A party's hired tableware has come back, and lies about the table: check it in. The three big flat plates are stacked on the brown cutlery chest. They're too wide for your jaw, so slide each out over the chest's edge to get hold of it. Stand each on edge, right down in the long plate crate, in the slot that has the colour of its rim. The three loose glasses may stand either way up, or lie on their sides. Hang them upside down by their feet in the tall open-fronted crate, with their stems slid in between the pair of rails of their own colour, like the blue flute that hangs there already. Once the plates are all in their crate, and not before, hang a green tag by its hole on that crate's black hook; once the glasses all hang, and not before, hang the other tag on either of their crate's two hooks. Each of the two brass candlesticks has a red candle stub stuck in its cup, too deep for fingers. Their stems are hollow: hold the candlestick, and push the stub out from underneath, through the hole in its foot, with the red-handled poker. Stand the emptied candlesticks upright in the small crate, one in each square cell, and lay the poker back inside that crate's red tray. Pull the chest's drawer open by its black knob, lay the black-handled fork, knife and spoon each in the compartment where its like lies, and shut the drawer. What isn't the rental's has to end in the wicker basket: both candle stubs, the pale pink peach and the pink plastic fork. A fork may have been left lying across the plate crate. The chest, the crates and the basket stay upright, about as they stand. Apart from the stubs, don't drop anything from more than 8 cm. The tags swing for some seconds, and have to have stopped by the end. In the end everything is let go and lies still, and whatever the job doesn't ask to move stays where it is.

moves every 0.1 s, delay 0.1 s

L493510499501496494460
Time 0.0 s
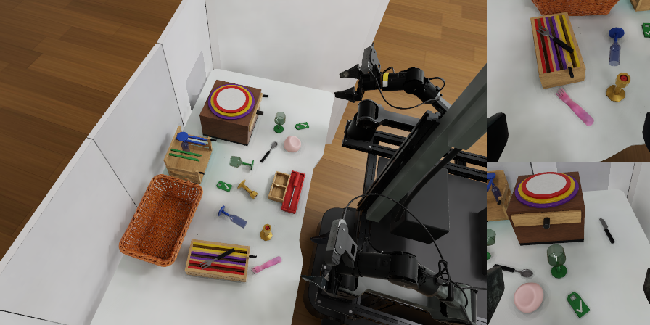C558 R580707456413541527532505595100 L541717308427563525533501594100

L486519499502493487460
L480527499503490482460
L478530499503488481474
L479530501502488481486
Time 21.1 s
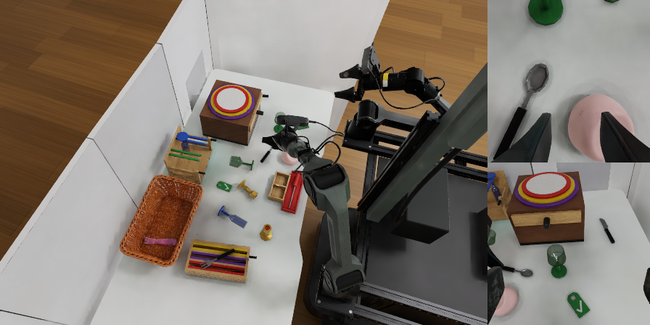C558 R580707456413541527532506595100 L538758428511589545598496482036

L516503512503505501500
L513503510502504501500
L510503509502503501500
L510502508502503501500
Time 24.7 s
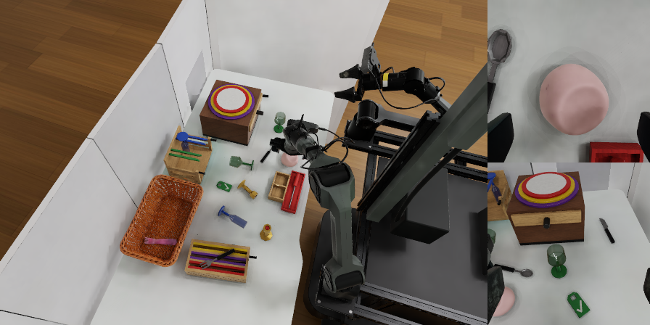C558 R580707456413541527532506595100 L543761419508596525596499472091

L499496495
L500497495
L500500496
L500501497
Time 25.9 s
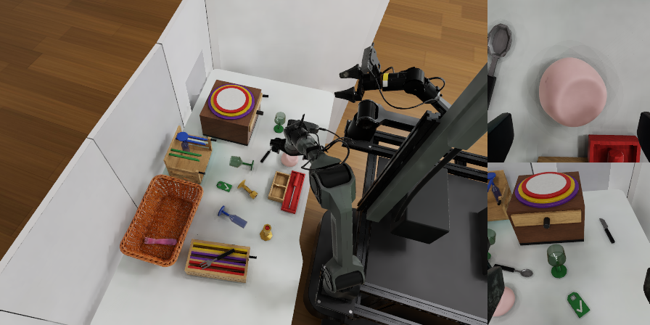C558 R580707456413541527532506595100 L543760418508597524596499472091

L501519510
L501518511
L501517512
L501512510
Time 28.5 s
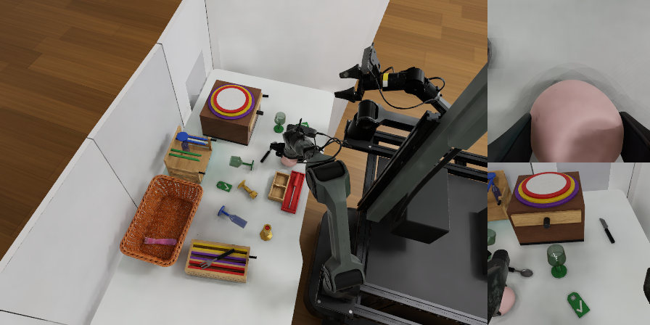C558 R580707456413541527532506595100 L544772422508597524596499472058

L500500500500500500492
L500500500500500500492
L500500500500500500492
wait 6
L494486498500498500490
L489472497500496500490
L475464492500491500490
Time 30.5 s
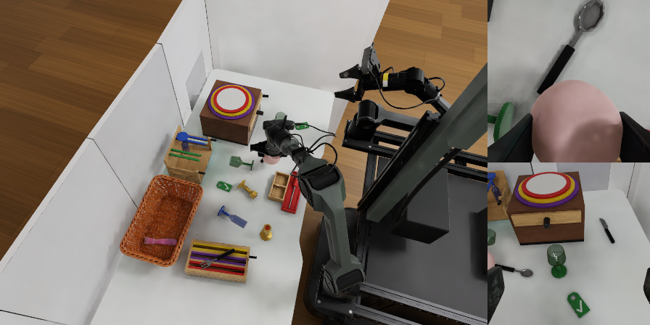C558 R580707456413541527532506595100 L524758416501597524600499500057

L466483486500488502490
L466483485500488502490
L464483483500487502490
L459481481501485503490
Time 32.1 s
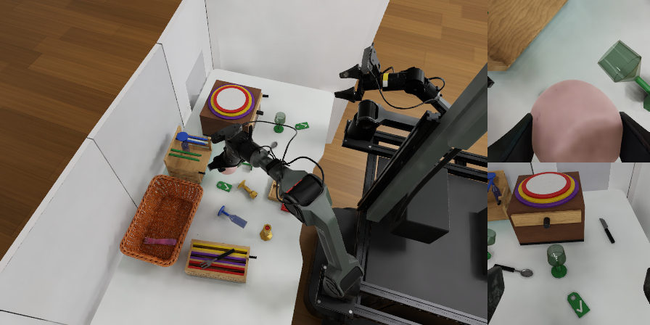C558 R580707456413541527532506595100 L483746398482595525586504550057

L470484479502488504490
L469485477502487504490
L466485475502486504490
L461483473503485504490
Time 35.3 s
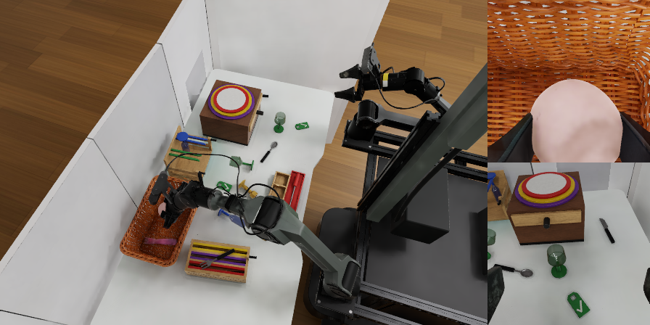C558 R580707456413541527532506595100 L432761361453587515528499596057

L499506493
L499504493
L498502493
L498502493
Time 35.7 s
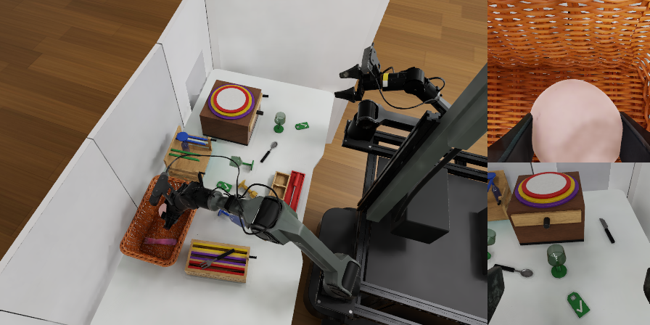C558 R580707456413541527532506595100 L432763361453587515528499596057

L498502493
L499502495
L500502496
hold
hold
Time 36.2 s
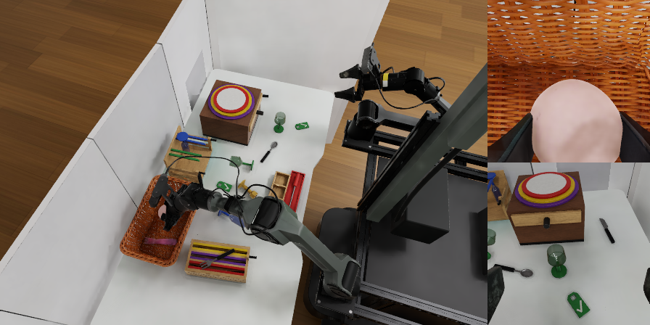C558 R580707456413541527532506595100 L432764360453587514527499596057

hold
hold
R489509495501494499460 L500499500501500501522
R478518489502487498460 L500499500501500500522
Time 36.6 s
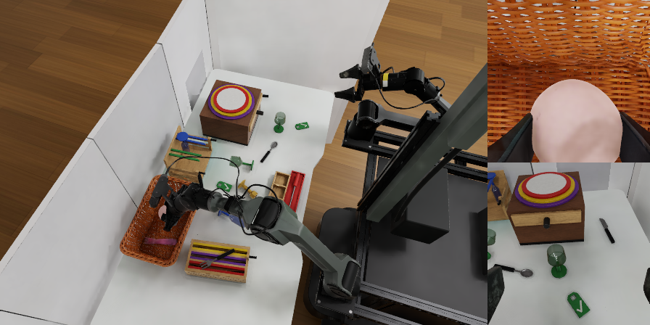C558 R580707456413541527532505595094 L432764360453587514527500596060

R475519488502486498460 L499499500500500500515
R472521484502484497461 L499497501
R471522483503484498474 L499497501
R472522484504486498489 L500497501
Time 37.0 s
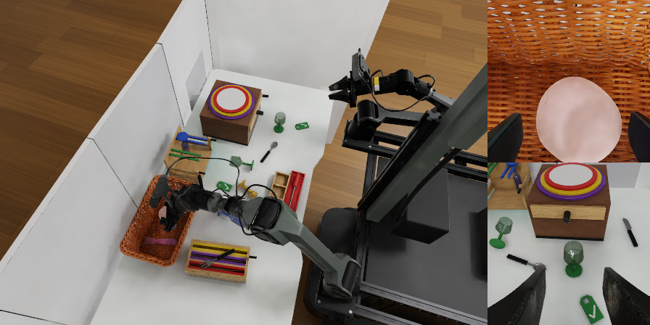C558 R572713451411543513516504599035 L432764359453587514527499596078

R473523481504486498500 L500498500
R473523479505485498500
R475522477504485498500
R476523473504484499500 L502487500
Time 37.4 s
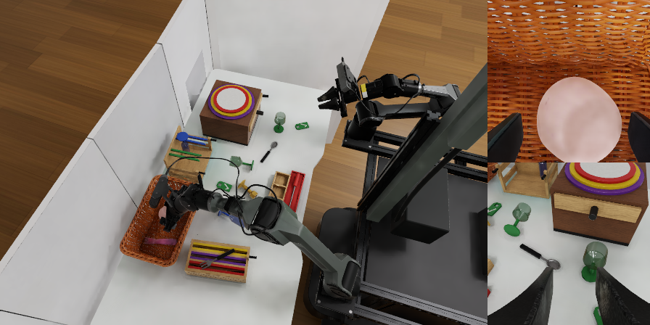C558 R564722446411546500500498600029 L432764359453587514527499596078

R477524472504484499500 L504476500
R480523473504485499500 L504470500
R482523471504485499500 L509463500502501501500
R484524469504484500500 L515461500503502502500
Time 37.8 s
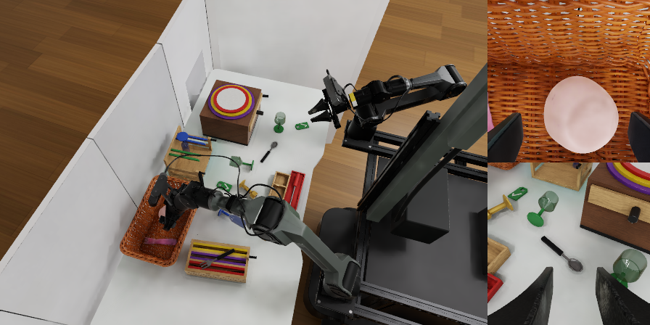C558 R557730437414548487482494598029 L433758358453587513527500596078

R488519474503487500500 L516470500503502501500
R490516477503487500500 L525477500504502501500
R490516478504487500500 L533481499505503501500
R491517479504487499500 L536482500506504501500
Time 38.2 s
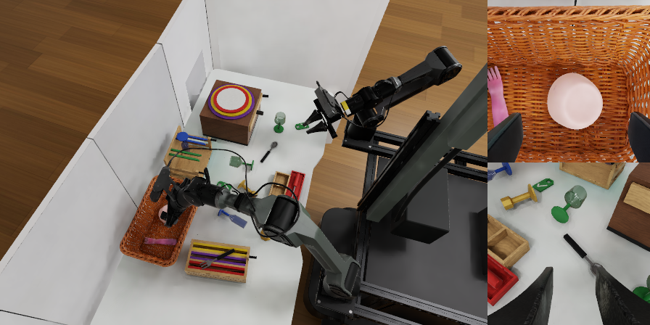C558 R554737429417550476468491594029 L438747357452586516528498596078

R492517478502485498500 L538484501507504502500
R494517477501483498500 L541488501507504503500
R496518476500482497500 L543493500507504503500
R498518476500481497500 L544498500508504504500
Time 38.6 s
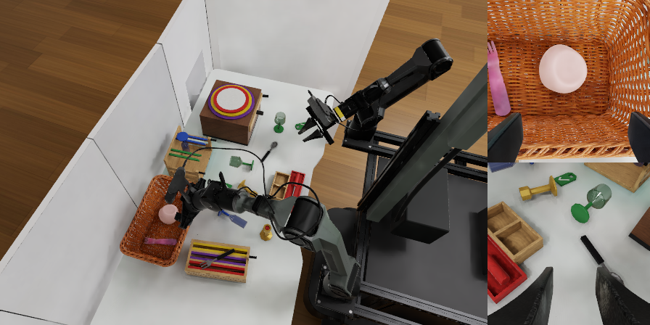C558 R551742423422553466454488588029 L451742356451584523532492595078

R498516480499483497500 L544502500508503505500
R498515481499483497500 L544504500508503505500
R497513482499482498500 L544506500507502506500
R498513484499482499500 L543507500507501507500
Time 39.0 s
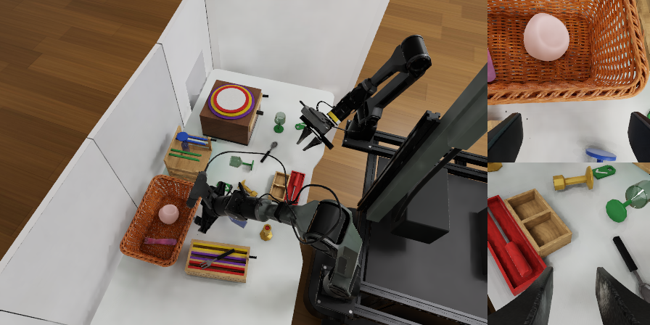C558 R551749417433557452438492578029 L465742355449580532535486593078

R498513485499483499500 L543507500507500507500
R499508489499488500500 L529505501505500505500
R500509489499488500500 L529504500504498505500
R500512489498486499500 L533505499503497506500
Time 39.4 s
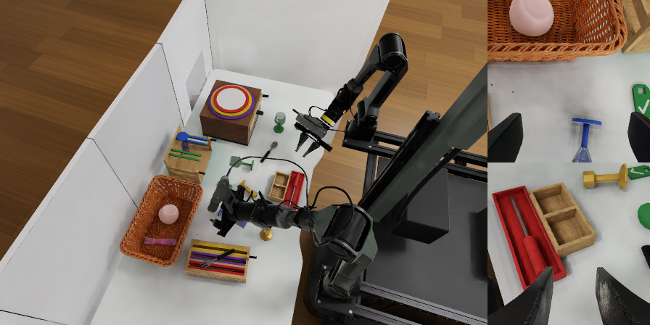C558 R550753413443558442426494567029 L478744355445575537538483591078

R501513488498484499500 L537507498501497507500
R502515488497482499500 L540508495499495507500
R503518487497481499500 L541507494499494508500
R503516489497483499500 L534505493498495507500
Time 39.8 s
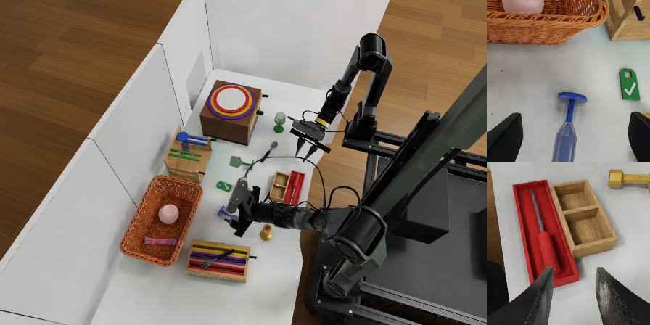C558 R551758409455557432416497554029 L490746356439570537537484592078

R504517489496483500500 L534505491497494507500
R505519489496482500500 L536504490496494507500
R505517490496484500500 L533504489496494506500
R504510494497490500500 L533505484496494505500
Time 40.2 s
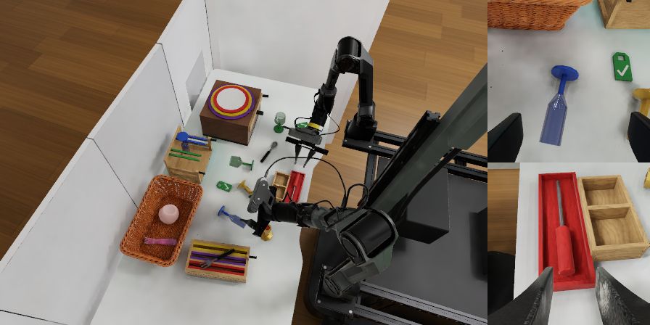C558 R552764406469555423407500537029 L502747355432566533533488593078

R503503497498495500500 L536505481495494506500
R502500498 L534505481495495505500
L531508477495495505500
L527510475496496505500
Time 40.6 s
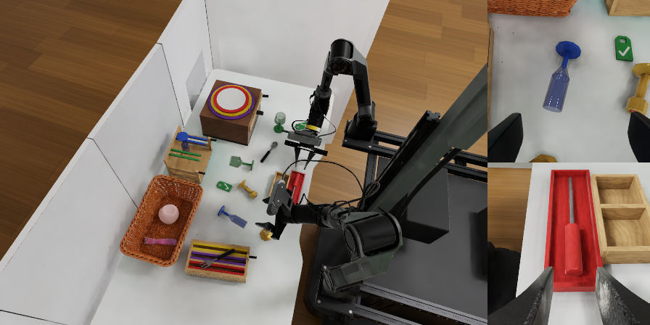C558 R552766405473555421405500532029 L513748352428564527530493595078

L524511476496497505500
L518511478496497504500
L512511480497497504500
L508511482497498504500
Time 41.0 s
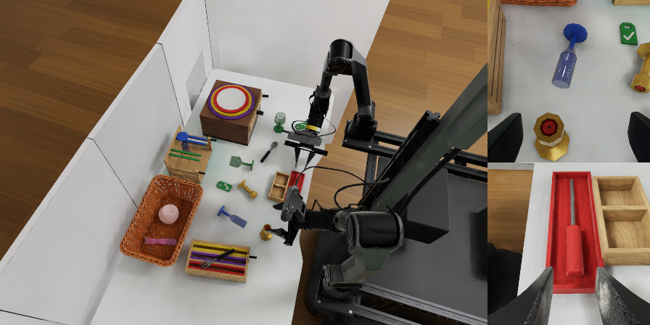C558 R552765405474554420405500531029 L522750348425561525529496596078

L506510483497499504500
L505509484497499503500
L504507485497499503500
L503506486497499503500
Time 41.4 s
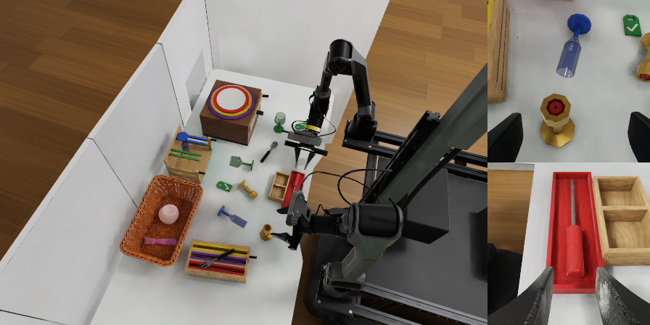C558 R552765405474554420405500531029 L525753346424560525529497596078

L502506485497499504500
L501506485497499504500
L500504487498499503500
L498501489498499503500
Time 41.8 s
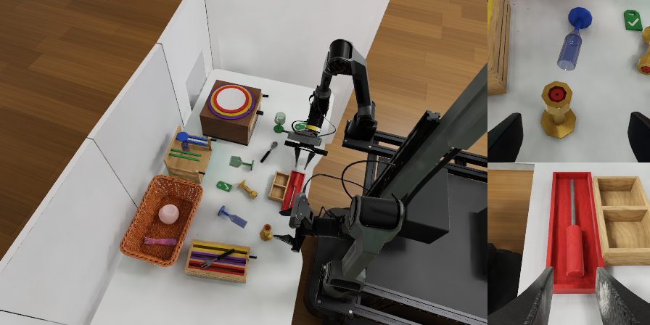C558 R552765405474554420405500531029 L527754345423559525529496596078

L497500490497499503500
L496500490497499503500
L496500490497500503500
L496500490497500503500
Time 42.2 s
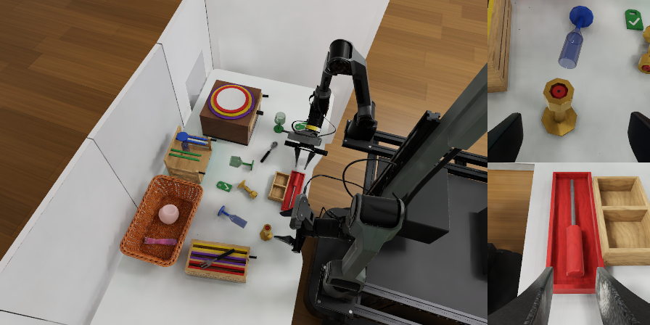C558 R552765405474554420405500531029 L527755344423559525528496596078

L497500493497500502500
L498500496
hold
hold
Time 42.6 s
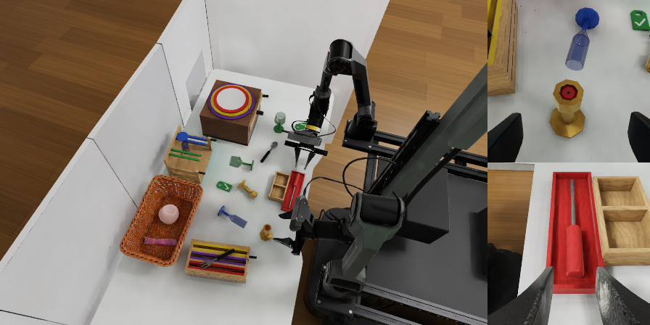C558 R552765405474554420405500531029 L526755343422558524528498596078

hold
hold
hold
R497504494 L492504500500500501478
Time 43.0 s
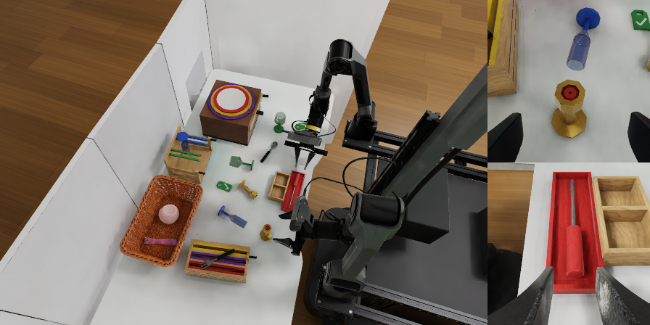C558 R552765405474554420405500531029 L526755342422558524528499596078

R494508487500499500500 L485508501500499501478
R494507489 L488507502500500501488
R493507489 L489507506
R493506489 L489507507
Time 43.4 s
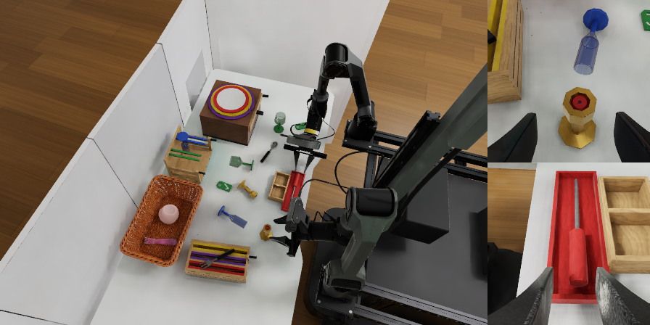C558 R552768402476554419404501529029 L522757342421557521527502596056

R494507488 L488508506
R494504492 L493505507
R495504494 L495504507
R495503494 L495504507
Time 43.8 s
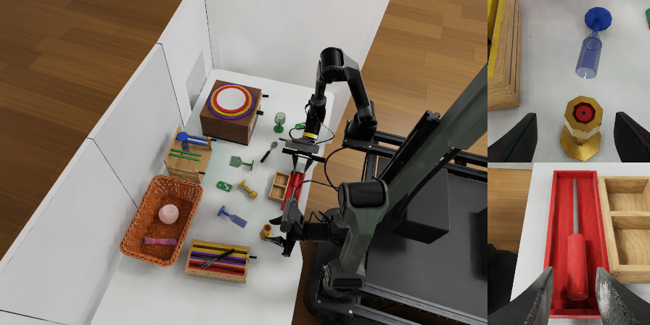C558 R551770399476554419404501529029 L519759342421558521528503596056

R496504493 L493505507
R496504493 L493505507503500499500
R495504493 L493504508503500499500
R496503494 L495503508503500500500
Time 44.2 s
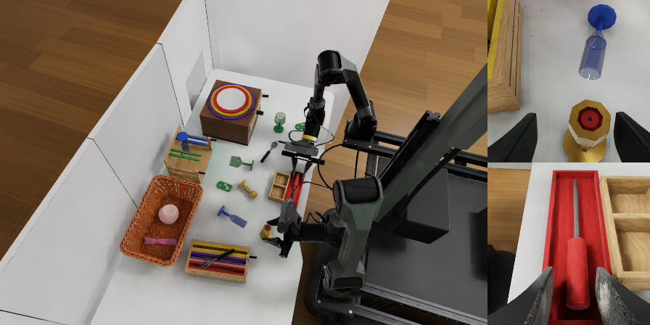C558 R550771397476554419404501529029 L517761342421558521528503596056

R496502496 L497502507
R497501498 L498500508503500500500
R498500499 L499499508504500500500
R498500499 L499499508503500500500
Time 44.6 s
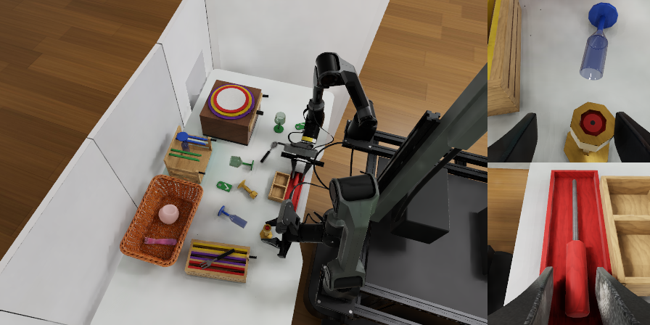C558 R550772396476554419404501529029 L516762342421558521528504596056

R498500499 L499499507503500500500
L500499506
L500500504
hold
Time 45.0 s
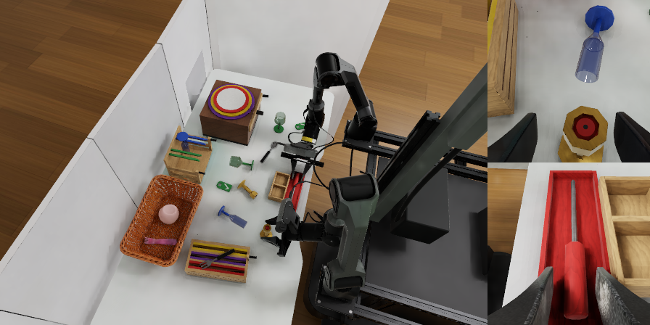C558 R549772396475554420405501530029 L516762343421557522528502596056

hold
hold
hold
R500500500500500500471 L500500500500500500460
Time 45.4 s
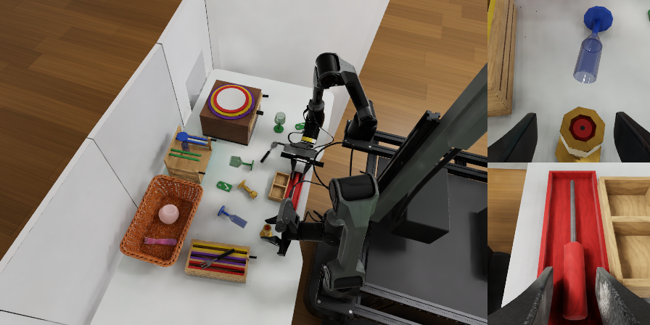C558 R549772396475554420405500530029 L516762343421557522528501596056

R500500500500500500471 L500500500500500500460
R500500500500500500485 L500500500500500500460
R500500500500500500487 L500500499500500499474
R500500500500500500487 L500500499500500499474
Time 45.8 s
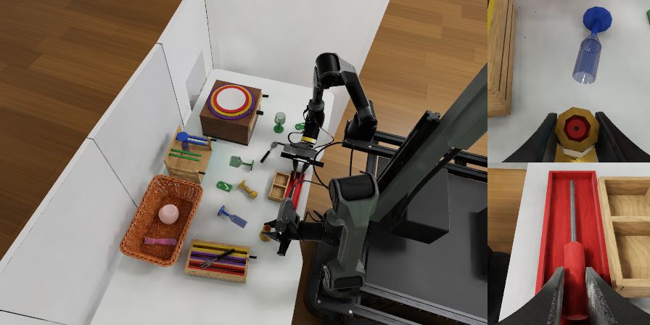C558 R549772396475554420405500530015 L516762344421557522528501596027

R500500500500500500487 L500500499500500500474
hold
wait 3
R498485500500500501490
R495471501500500502490
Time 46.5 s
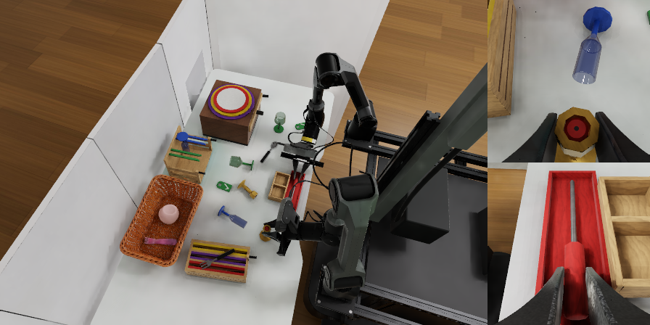C558 R549772396475554420405500530015 L516762344421557522528501596027

R484462503500502506490 L499487501501499498490
R477461505501503510490 L497474502502498497490
R468468507503503513490 L493472503504497496490
R462474509504504513490 L489475505506496495490
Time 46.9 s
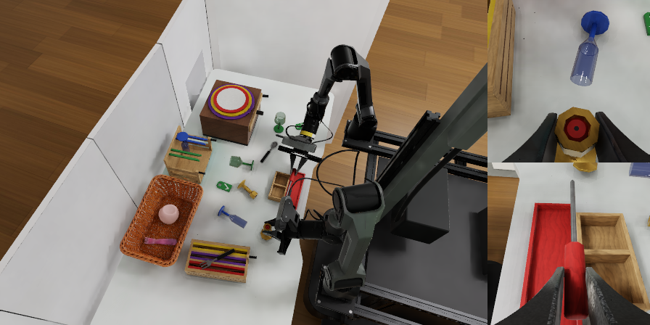C558 R543760396469551420406493533015 L516758344423560523527498596027

R460479511504505513490 L488480508508495493490
R458482512504506512490 L485481511510496492490
R456483512505506513490 L483482512511496492490
R454484512505506513490 L481482513512496492490
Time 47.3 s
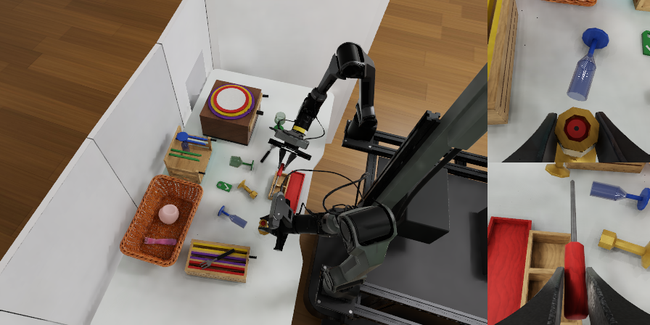C558 R531754398459548422409479535015 L512753345427565523520488597027

R468489510504505509490 L487485512509499496490
R468490509504505509490 L485484513509499496490
R465491510504505509490 L482482514510499495490
R458489511504505511490 L478480516513498494490
